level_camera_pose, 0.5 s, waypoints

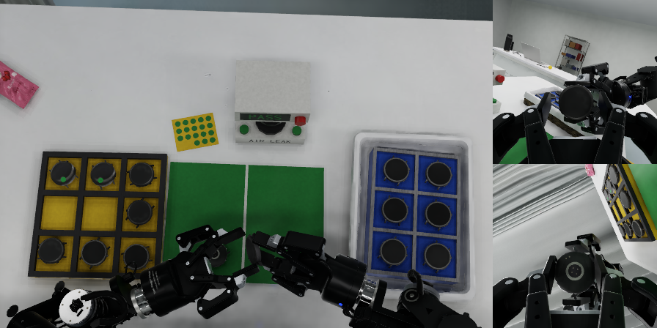R 18 928 142, -92 3 38, -13 91 -40, 46. L 0 921 137, 90 -17 39, 32 -34 -88, 64. Camera 1101, 0 96 28, 100 0 0
R505732285408503538487591460046 L500730284590483539532466412064

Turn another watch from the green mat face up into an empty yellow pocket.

R505732286408503538487591461028 L502730284591483539532466412028
